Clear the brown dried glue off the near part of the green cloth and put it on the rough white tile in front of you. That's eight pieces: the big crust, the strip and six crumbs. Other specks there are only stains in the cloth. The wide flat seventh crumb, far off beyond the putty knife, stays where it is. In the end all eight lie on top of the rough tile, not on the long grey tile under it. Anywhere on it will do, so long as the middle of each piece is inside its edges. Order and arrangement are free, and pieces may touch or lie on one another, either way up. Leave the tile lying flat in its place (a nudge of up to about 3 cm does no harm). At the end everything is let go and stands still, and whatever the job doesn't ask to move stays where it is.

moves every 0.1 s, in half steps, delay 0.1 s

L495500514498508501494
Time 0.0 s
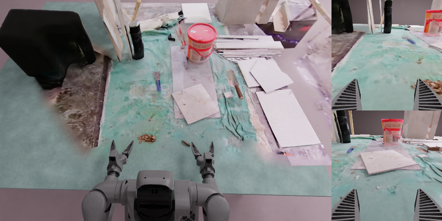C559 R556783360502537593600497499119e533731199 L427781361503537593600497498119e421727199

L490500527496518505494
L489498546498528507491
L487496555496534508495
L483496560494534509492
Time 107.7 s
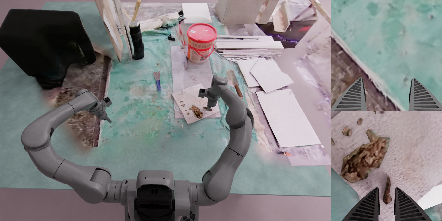C559 R576789429502599511526488596032e585681340 L392777403493596526571523434099e380652314

R446470475497470500500
R444478475497468500500
R441484472496468498500
R441488472496470498500
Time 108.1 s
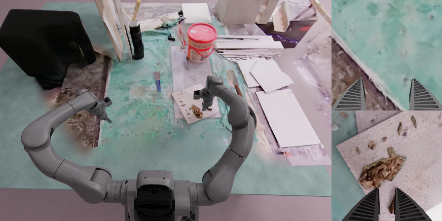C559 R565785425500600510505490599032e585675338 L392777403493596526571523434099e380652314

R441494472496470498500
R440496473497468500500
R438496471497468500500
R438498471496468498500
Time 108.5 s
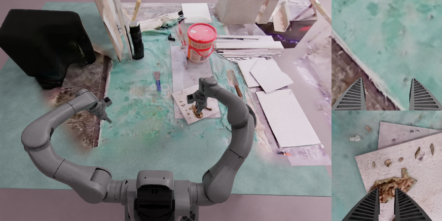C559 R553784419500600507483493598032e584672338 L392777403493596526571523434099e380652314

R437500473496468498500
R438502471496468498500e488500507
R440504470496468498500e486502508
R443512468494470499500
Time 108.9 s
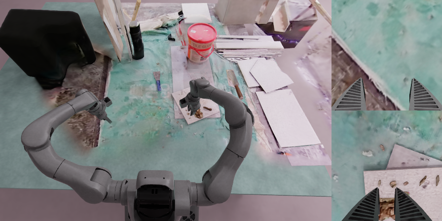C559 R541784415499600506461495592032e581671340 L392777403493596526571523434099e380652314

R442512469496470498500
R447512472496472498500
R463508480497480500500
R471508484497482500500
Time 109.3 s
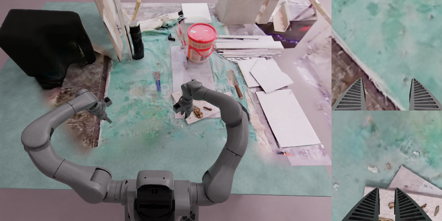C559 R530786410499600503444497583032e577671342 L392777403493596526571523434099e380652314

R472506486499480498500
R475506486499482498500
R480506487497484500500
R483506490497486500500
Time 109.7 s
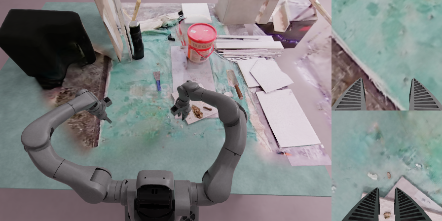C559 R525787408499600502434498575032e575671343 L392777403493596526571523434099e380652314

R487506492499488498500
R492504493499492498500
R492502493499494498500
R491504494499494498500e485490504
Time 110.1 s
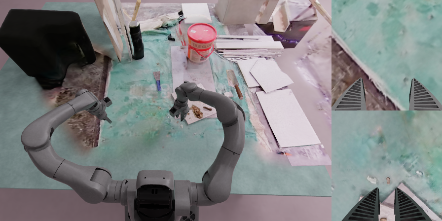C559 R522788406500600501429499570032e574672344 L392777403493596526571523434099e380652314

R491504494497494500500e484490502
R490500497
R492500499500496500500
R496500498
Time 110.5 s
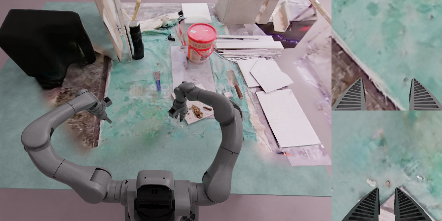C559 R521789405500600500426500568032e571671344 L392777403493596526571523434099e380652314

hold
hold
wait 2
R499512498500502500495
R496526498500504500495
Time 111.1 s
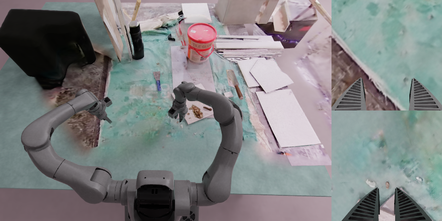C559 R520789405500600500426500567031e571671345 L392777403493596526571523434099e380652314

R499532498500504500495
R499530496500504500495
R500524497499504498495
R503520500500502497495
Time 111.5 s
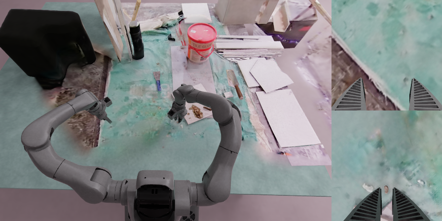C559 R519794405499600500427499568022e571673345 L392777403493596526571523434099e380652314

R503514500502502499495
R503512500
R504508502
R506506501
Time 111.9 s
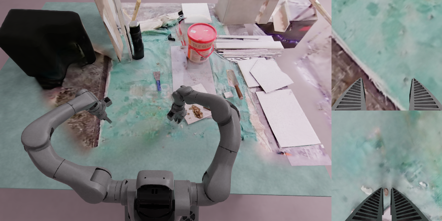C559 R519797405500600501427499568016e570674346 L392777403493596526571523434099e380652314

R504506502
R504506502
R504504502
R504502502
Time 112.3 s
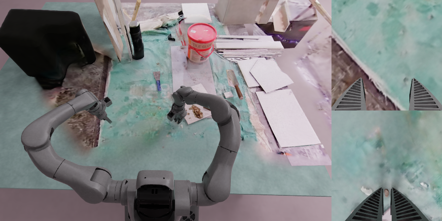C559 R519797404500600501427499568016e570674346 L392777403493596526571523434099e380652314

R504504502499502498495
R503504500499500498495
hold
hold
